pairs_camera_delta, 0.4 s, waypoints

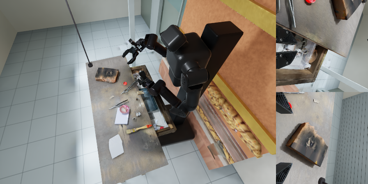R -134 -294 1327, -72 65 24, -47 -72 51, 103. L 20 -127 1368, -35 -29 89, 81 -57 13, 17. Camera 1074, 0 -58 -82

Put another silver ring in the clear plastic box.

L: position x=-13 y=-22 z=+98 rotation rx=+0.4 ry=+0.5 rz=-0.1 grip=-15
